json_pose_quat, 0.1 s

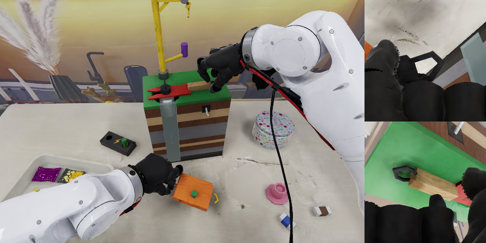R 532 -76 323, -5 39 -92, -98 -20 -3, 28, tips -32 -125 206, -19 -153 203, -30 -119 117, -5 -123 123, 0 -119 94. L 373 41 107, -1 -39 -92, 93 -34 14, 26, tips -5 122 219, 0 151 207, -11 112 130, -3 124 111, 16 121 105. Camera 71 -10 673, 69 2 -72, -2 -100 -4
{"right": {"position": [0.532, -0.076, 0.323], "rotation": [0.137, -0.761, 0.617, 0.144], "gripper": 0.028, "thumb": [-0.032, -0.125, 0.206], "index": [-0.019, -0.153, 0.203], "middle": [-0.030, -0.119, 0.117], "ring": [-0.005, -0.123, 0.123], "little": [0.000, -0.119, 0.094]}, "left": {"position": [0.373, 0.041, 0.107], "rotation": [0.163, 0.811, 0.549, -0.117], "gripper": 0.026, "thumb": [-0.005, 0.122, 0.219], "index": [0.000, 0.151, 0.207], "middle": [-0.011, 0.112, 0.130], "ring": [-0.003, 0.124, 0.111], "little": [0.016, 0.121, 0.105]}}

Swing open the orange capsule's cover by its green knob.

{"right": {"position": [0.468, -0.065, 0.304], "rotation": [0.128, -0.785, 0.596, 0.112], "gripper": 0.030, "index": [-0.019, -0.152, 0.203]}, "left": {"position": [0.366, 0.054, 0.053], "rotation": [0.155, 0.758, 0.605, -0.187], "gripper": 0.000, "thumb": [-0.006, 0.123, 0.219], "index": [0.000, 0.152, 0.207]}}
